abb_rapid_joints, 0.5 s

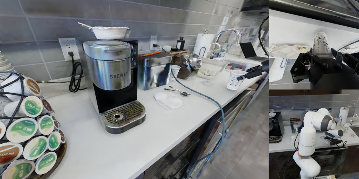R joints -53 7 14 -135 83 148 -123, 502 -309 100, 70 14 -70, -20 98 -1, 81. Camera 328 606 370, 73 -47 -50, -54 -84 1
MoveAbsJ [-52.7,7.1,14.5,-134.7,82.8,148.4,-122.9], vmax, fine, tool0;
g_MoveTo 80.7;

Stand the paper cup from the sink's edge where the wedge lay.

MoveAbsJ [-53.2,11.1,14.1,-132.1,87.7,148.6,-127.0], vmax, fine, tool0;
g_MoveTo 81.6;
